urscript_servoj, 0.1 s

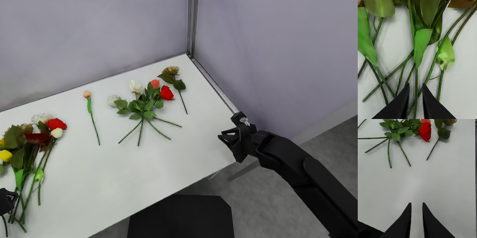R joints 5 32 25 -113 -27 14 43, 433 -116 131, 53 56 -64, 72 -69 0, 16. L joints -44 -32 29 99 49 12 -44, 238 541 53, 37 23 -90, 53 -85 0, 18. Torso joints 32. Base. Camera 220 26 607, 50 1 -87, 3 -100 1
servoj([0.0868, 0.5618, 0.4398, -1.9716, -0.4768, 0.2387, 0.7441]) # right
rq_move(214) # right
servoj([-0.7747, -0.5589, 0.4983, 1.7355, 0.8546, 0.2037, -0.7759]) # left
rq_move(209) # left
set_torso([0.032])
set_base([0.000, 0.000, 0.0000])

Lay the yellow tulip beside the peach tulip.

rq_move(213) # right
servoj([-0.7715, -0.5589, 0.4976, 1.7223, 0.8480, 0.2004, -0.7698]) # left
rq_move(205) # left
set_base([0.000, 0.000, -0.0001])
